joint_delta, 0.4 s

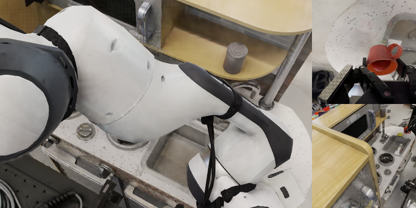R joints -3 63 -37 -101 106 137 -120, 554 -370 79, 49 6 -87, -16 99 -2, 58. Camera 228 -311 906, 42 25 -87, 51 -86 0

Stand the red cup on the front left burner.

R585404494384480502466460
